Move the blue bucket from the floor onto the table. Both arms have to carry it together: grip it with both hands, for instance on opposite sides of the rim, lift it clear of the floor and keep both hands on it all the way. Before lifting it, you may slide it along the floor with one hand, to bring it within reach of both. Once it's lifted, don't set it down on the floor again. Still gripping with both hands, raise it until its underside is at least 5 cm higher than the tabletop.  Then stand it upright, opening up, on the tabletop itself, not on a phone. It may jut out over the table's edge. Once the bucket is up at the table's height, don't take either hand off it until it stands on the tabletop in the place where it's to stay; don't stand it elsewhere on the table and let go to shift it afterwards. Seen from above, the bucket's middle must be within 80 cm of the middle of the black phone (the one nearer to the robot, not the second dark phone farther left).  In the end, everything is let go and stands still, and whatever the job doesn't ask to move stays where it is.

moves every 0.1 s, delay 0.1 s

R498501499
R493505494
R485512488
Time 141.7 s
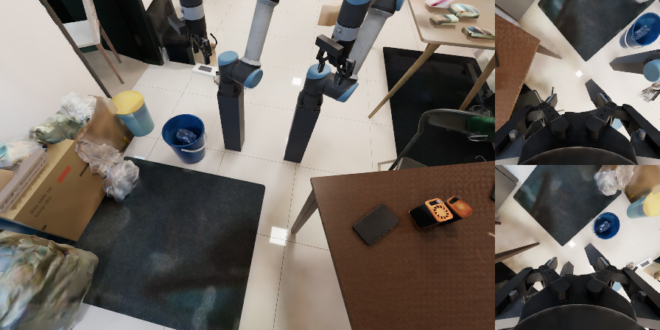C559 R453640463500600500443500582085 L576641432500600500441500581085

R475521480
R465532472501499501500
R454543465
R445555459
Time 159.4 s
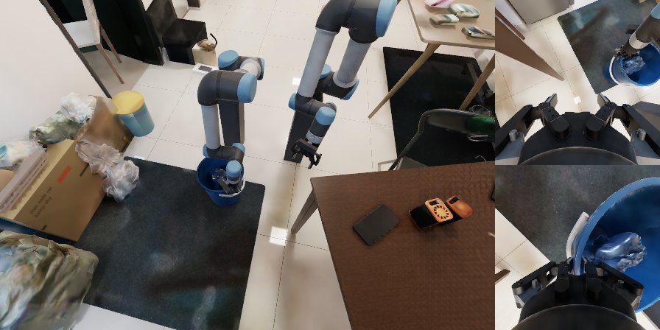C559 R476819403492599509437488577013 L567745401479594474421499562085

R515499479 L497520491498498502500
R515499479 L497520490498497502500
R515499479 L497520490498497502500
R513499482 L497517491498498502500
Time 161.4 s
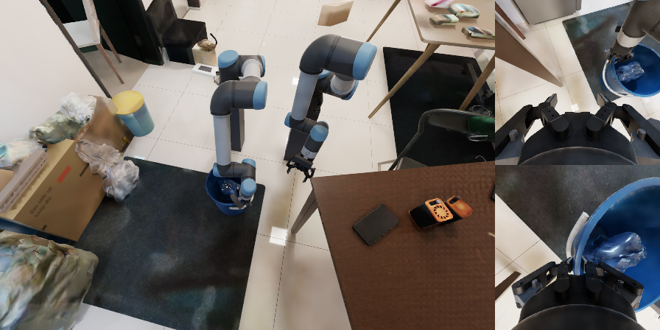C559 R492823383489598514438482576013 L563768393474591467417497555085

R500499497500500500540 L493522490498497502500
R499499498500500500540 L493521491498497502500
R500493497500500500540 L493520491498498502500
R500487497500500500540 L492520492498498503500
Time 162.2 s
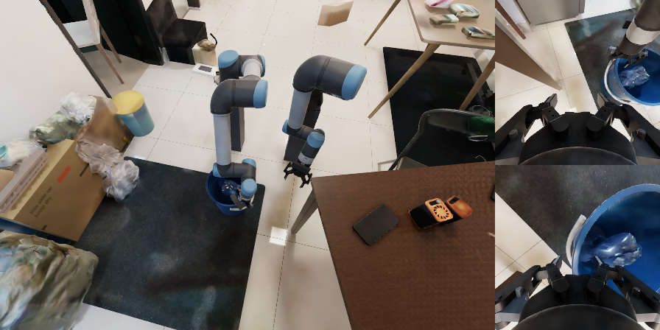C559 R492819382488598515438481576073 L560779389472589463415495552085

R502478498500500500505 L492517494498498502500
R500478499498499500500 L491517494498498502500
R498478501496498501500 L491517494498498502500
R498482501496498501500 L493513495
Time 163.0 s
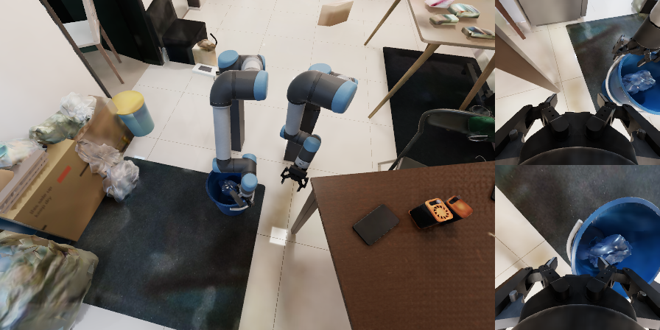C559 R492810382487599510436484575085 L557786387471587459413494549085

R486488508493496501500 L490515495498498502500
R483489510492496501500 L488517495498498502500
R481489511491495502500 L487518495498498502500
R484491509493496501500 L489514496498498502500
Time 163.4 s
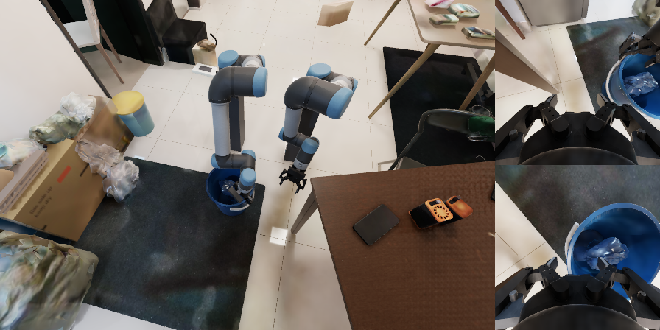C559 R489808383486599505434487574085 L555790386471586458412493547085

R484493510493496502500 L488514496498498502500
R483495510493496501500 L487514497498498502500
R481496512492495502500 L486515497497497503500
R480497512492495502500 L484516497497497503500
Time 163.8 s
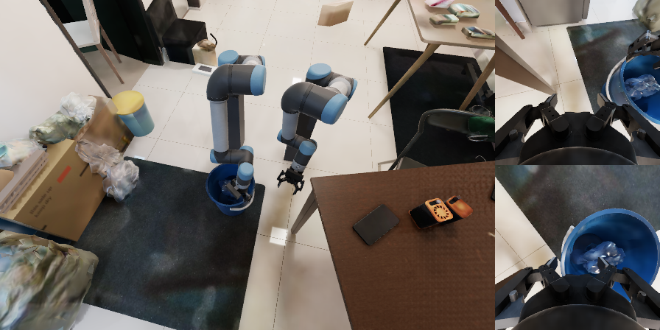C559 R485807386485599498432491572085 L553793385470585456411492546085

R479497513491495502500 L484516497497497503500
R478497513491495502500 L483517497497497503500
R480497513491495502500 L484515497498497503500
R480497513491495502500 L483515498498497502500
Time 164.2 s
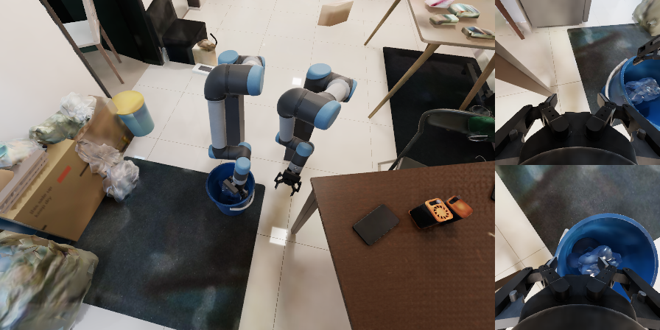C559 R481807388483598491429495570085 L549797385469583453411491544085

R480498513492495501500 L482514499498497502500
R479499514492495501500 L481513500497498502500
R479500515492495501500 L480512500497498503500
R479501516492495502500 L480512501497498503500
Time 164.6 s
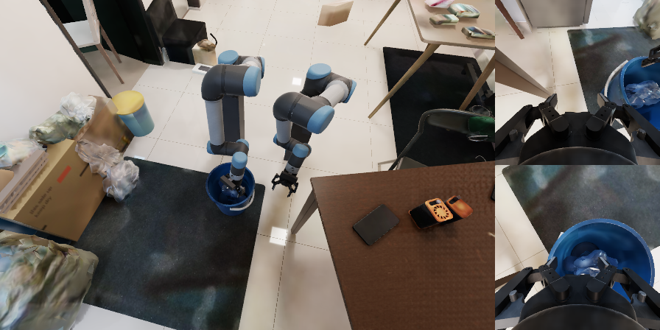C559 R476806391483597483426499567085 L545801384469582451410491542085

R479501516491495502500 L479512501497497503500
R481501515492495502500 L481511501497497503500
R481501515492495502500 L480510502498497503500
R481501515492495501500 L480509502498497503500
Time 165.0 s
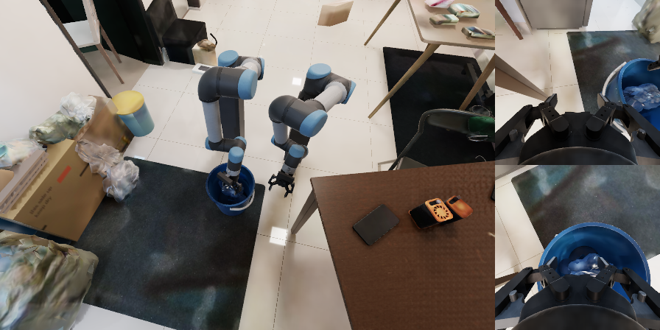C559 R471806394482595475423502564085 L541803385468580449409489540085

R480501516492495501500 L479508503498498502500
R479501516492495501500 L478508504498498502500
R479501516492495502500 L477508504497498502500
R479501516492495502500 L477507504497497503500
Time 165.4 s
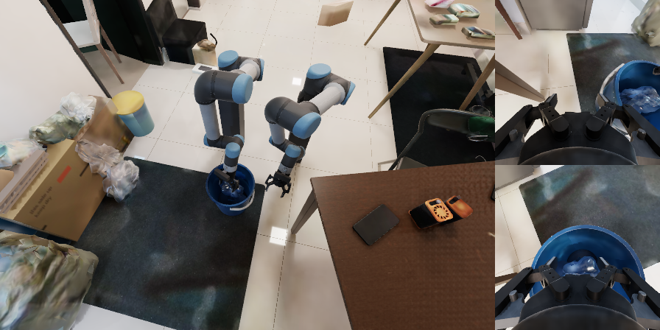C559 R466806397482593468420506560085 L536805386468578447408488538085

R481501516492495502500 L479507504497497503500
R481501516492495502500 L479506505498498503500
R481501516492495502500 L478505505498498502500
R481500516492495502500 L478504506498498502500
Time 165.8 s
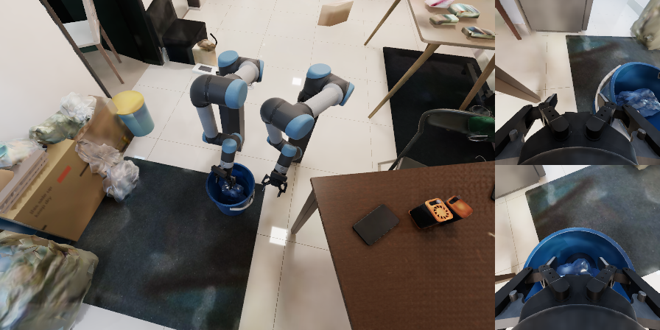C559 R461806400482590461418508556085 L531807387467577445408487536085

R480500516492495502500 L477503506498498502500
R480500516491494501500 L477503507498498502500
R480500516491494501500 L477503507498498502500
R482501515492495501500 L478503507498498502500
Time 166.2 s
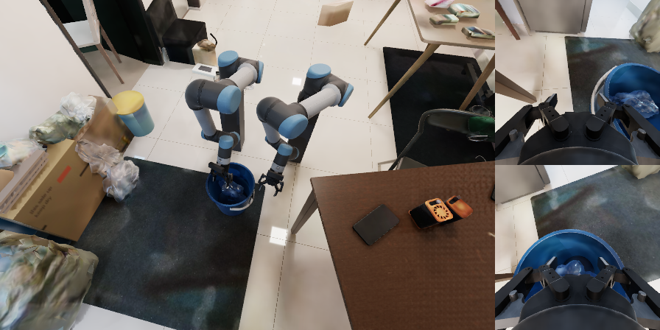C559 R457806403482587453415511552085 L526808388467575443407486535085

R482500515492495502500 L479502507498498502500
R482500515492495502500 L479501507498498502500
R481500516492495502500 L478500508498498502500
R481500516492495502500 L478500508498498502500
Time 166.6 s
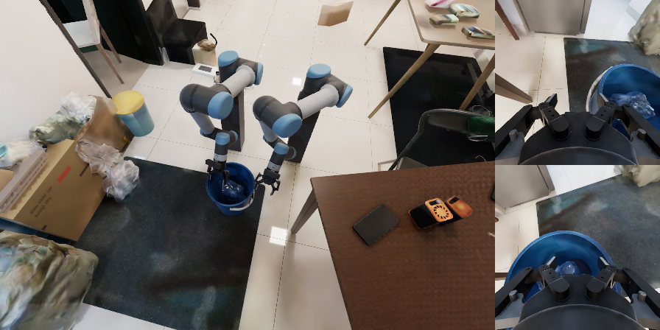C559 R452807406483583447413513548085 L521808390467574441407485534085

R480500516492495502500 L477500508498498502500
R480500516492495502500 L477500508498498502500
R482500515492495501500 L479500508498498502500
R483500514492495501500 L480500508498498502500
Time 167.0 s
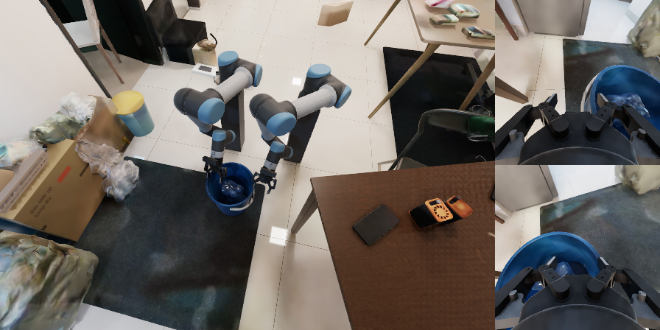C559 R447807410484579440411515543085 L516808392467573440407484532085

R485500513493495501500 L482500507
R486500512494496501500 L483499507
R487500512494496501500 L484499506
R488500511495497501500 L486499506499499501500
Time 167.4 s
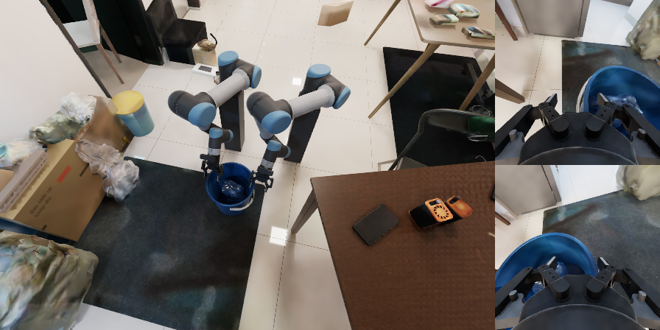C559 R443807412486575436409516539085 L513808393467572439406484531085

R489500510495497501500 L487499505
R491500509496497501500 L487499505
R492500508496497501500 L488499504
R493499508497498501500 L489499504499499501500
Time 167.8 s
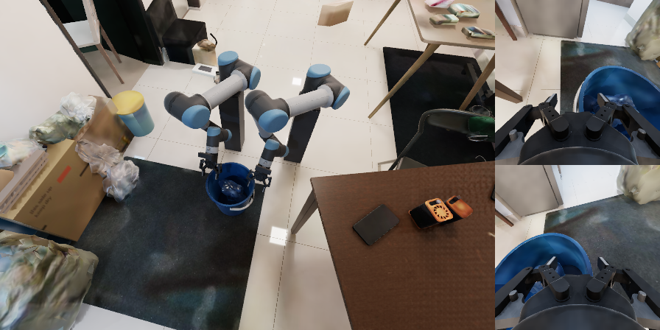C559 R440807414487572432408517536085 L510808395467571438406483530085

R493499507497498501500 L490499503
R494499507497498500500 L491498503
R495499506497498500500 L492499503
R495499506 L492499502
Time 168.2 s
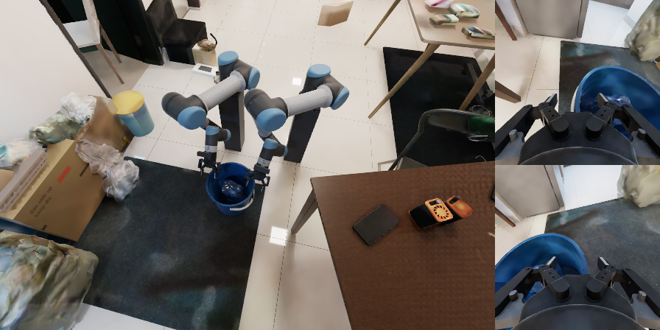C559 R438807416488570429407517533085 L508808396467571437406483530085

R496500505 L493499502
R497500505498499500500 L493499502
R497500504 L493498501499500501500
R497499504 L493498501
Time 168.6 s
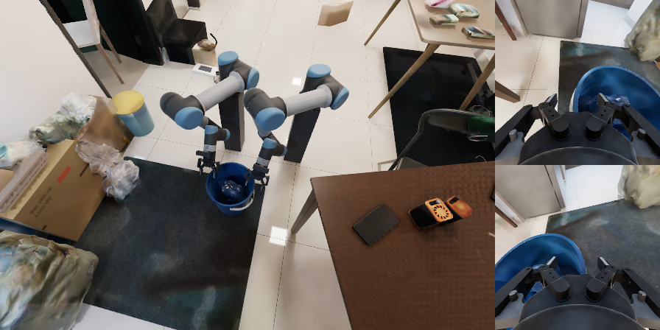C559 R437807417488569428407518532085 L507808396467571437406483530085

R497499504498499501500 L493498501
R497499503 L494498501
R498499503 L495499501
R497499503 L495499501
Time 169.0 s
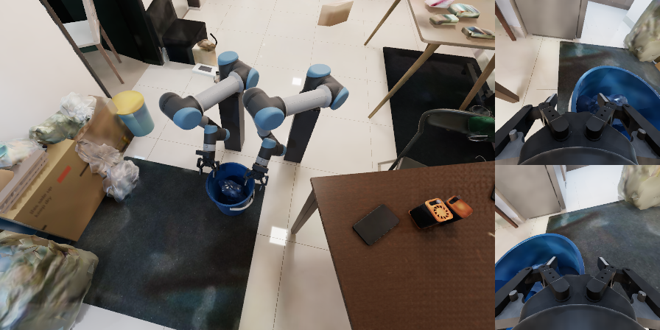C559 R436807417489568427407518531085 L505807397467570437406483530085

R497499503499499500500 L495499501
R497499503 L494499501
R497499503498499500500 L494499502500499501500
R497499503 L494499502
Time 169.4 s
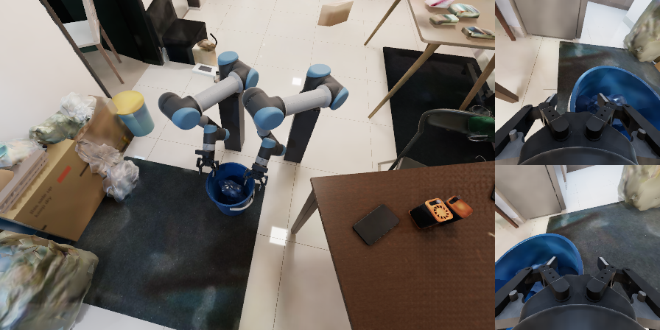C559 R436807418489567427406518530085 L505807397467570437406483530085

R498500503 L495499501
R498500502 L495498501
R499499502 L496498500
L496498500
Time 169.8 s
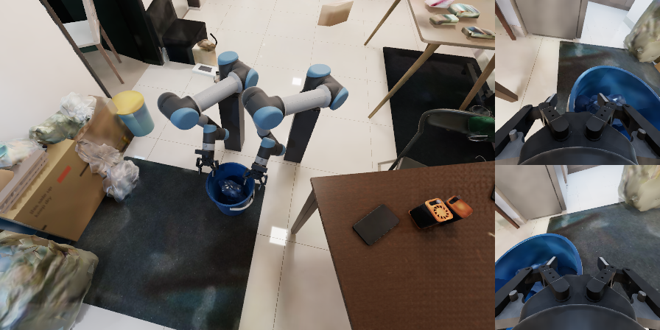C559 R435807418489566426406518530085 L504807397467570437406482529085

L497498500
L498498499
L499499499
hold
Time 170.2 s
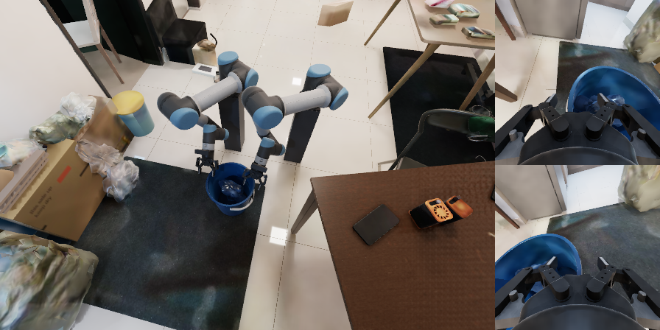C559 R435807418489566425406518529085 L503807397467570436406482529085

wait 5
R500504501 L506504499
R500507502 L510507498
R500507501 L510507499
R500511501 L510512499
R500515500 L509516500
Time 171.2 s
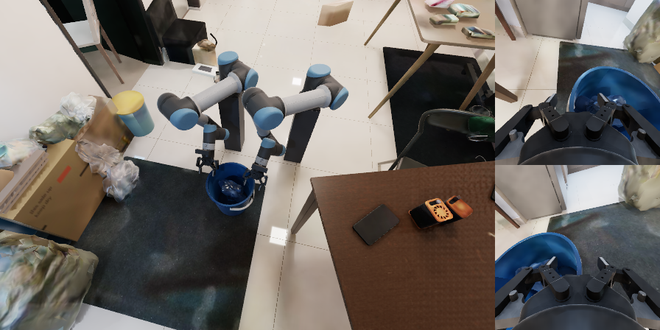C559 R435808419490566426406518530085 L505808397467570436406482529085

R500513500 L507515500
R501516499 L505518500
R501518499 L503520501
R501514498 L502517501
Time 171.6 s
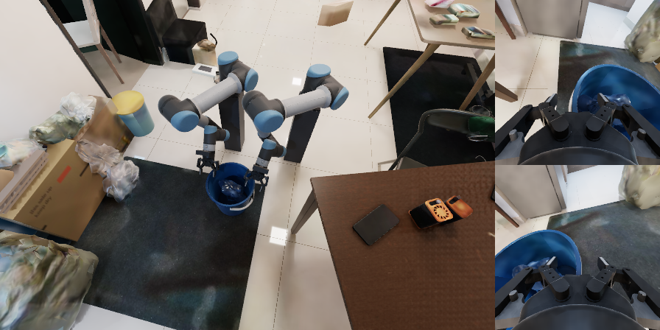C559 R436811420490566426406518530085 L506811396467570436406482529085

R501515498 L501518502
R502516498 L500519502
R502514498 L500517502
R501513498 L499515502
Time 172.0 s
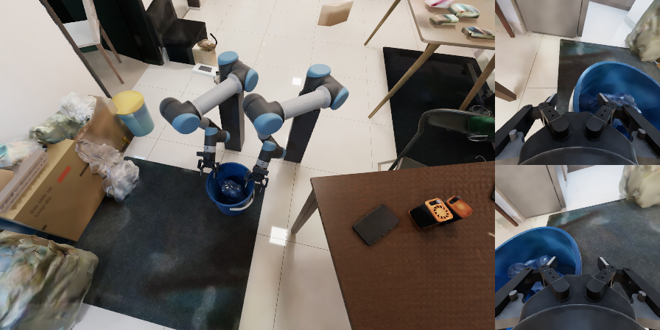C559 R436815420490566426406518530085 L506814396467570436406482529085

R501510498 L499512502
R500507498 L500509502
R500505498 L500507502
R500503498 L500506502
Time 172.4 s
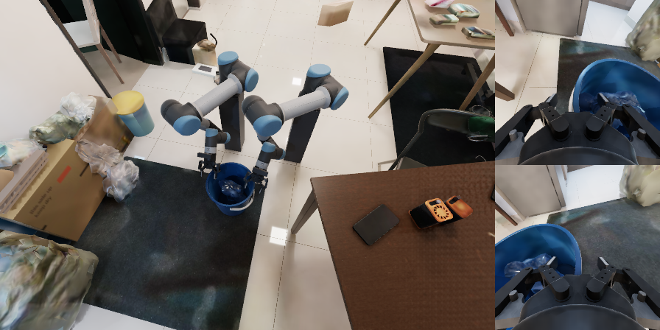C559 R436817419490566426406518530085 L506817396467570436406482529085

R500502498500500500460 L501505502500500500460
R500501498500500500460 L501504502500500500460
R500501498500500500460 L501504502500500500460
L501503502
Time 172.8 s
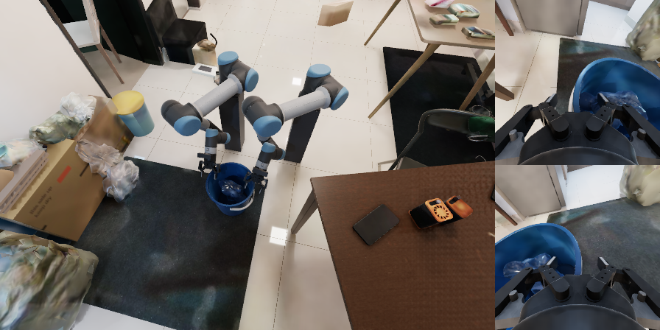C559 R437818419490566426406518530085 L505818396467570436406482529085

R499501499500500500460 L500502501500500500460
R499500500500500500460 L500501501500500500460
R500500500500500500460 L500500500500500500460
R500500500500500500460 L500499500500500500460
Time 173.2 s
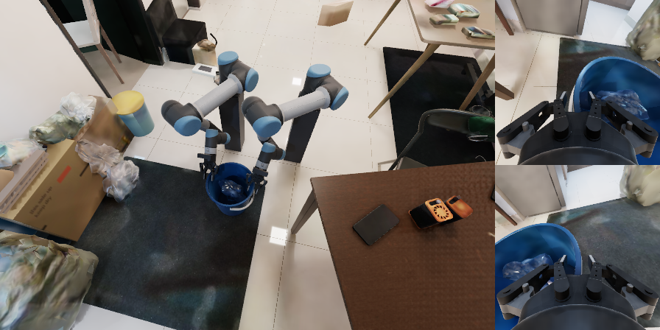C559 R437818419489566426406518530042 L506819397467570436406482529042

R500500500500500500461 L500499500500500500461
R500500500500500500472 L500499500500500500473
R501500500500499500484 L499499500500501500483
R501500500499499500484 L499499500500501500483
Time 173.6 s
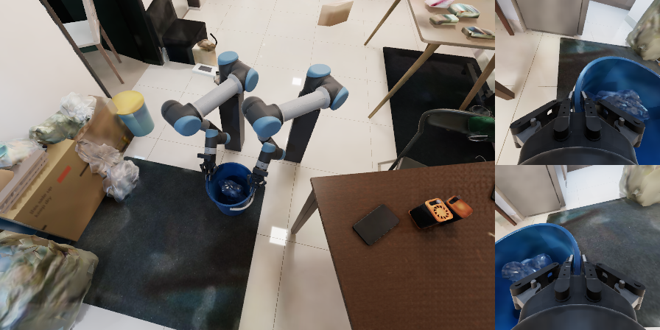C559 R436818419489566426406518530017 L506819397467570436406482529017

R501500500499499500484 L499499500500501500483
hold
hold
hold
hold
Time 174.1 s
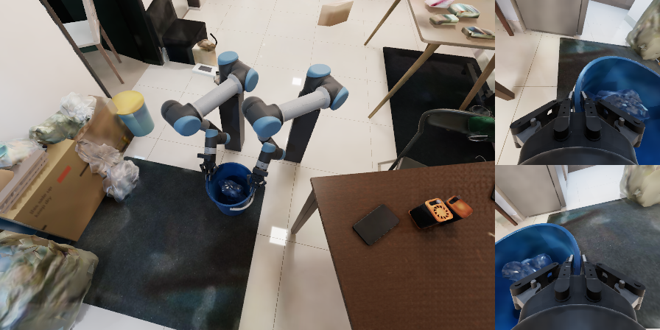C559 R436818419490566425406518529017 L506819397467570436406482529017

R503494499 L501493499
R504488498 L502488499
R506483497 L504482498
R506478496 L504478497500499501490
R506476496 L505475497
R506474495 L505474496
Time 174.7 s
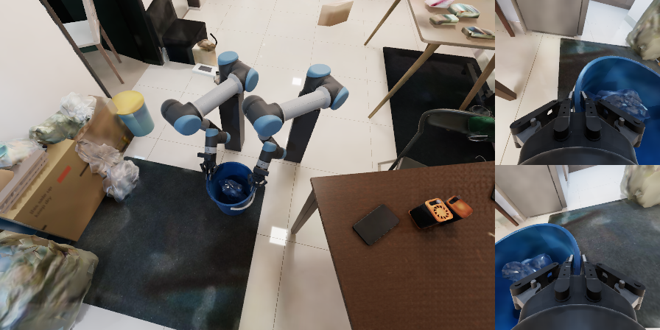C559 R437816419490566425406518529017 L507817397467570436406482529017

R507474495500499500490 L505473496
R507473495 L505473496
R506478496 L504477496
R506478496 L504477496
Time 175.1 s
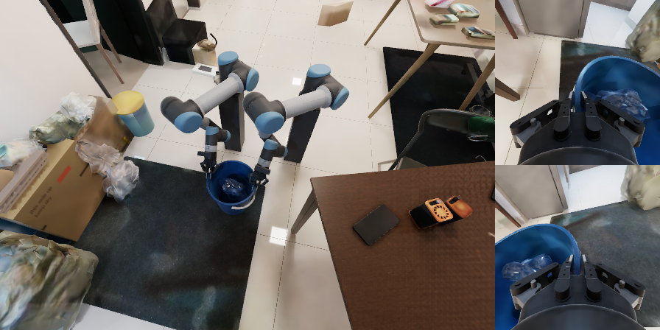C559 R439811418490566425406518529017 L509811396468570436406482528017

R507478496 L505477496
R508477496 L505476495
R508476495 L506475495500499500490
R508475495 L506474495
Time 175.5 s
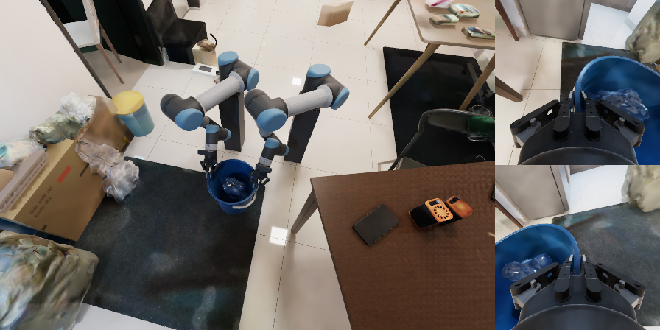C559 R440805416491566425406518528017 L510806396468570436406482528017

R509475495 L507474495
R509475495 L507473495
R509475495 L507473495
R508479496 L505478495
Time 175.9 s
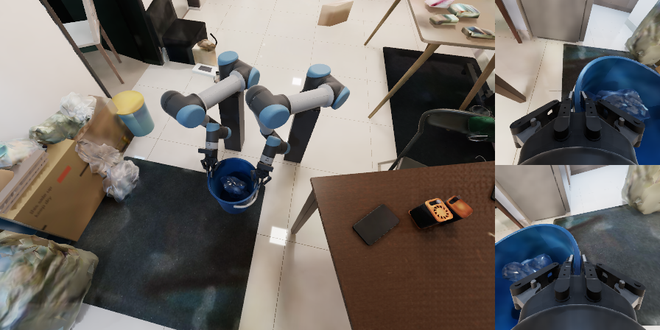C559 R442800415491566425406518528017 L512800395468570436406482528017

R508479496 L505478495
R508479496500499500490 L505478495
R508478496 L506477495
R509476496 L506475495
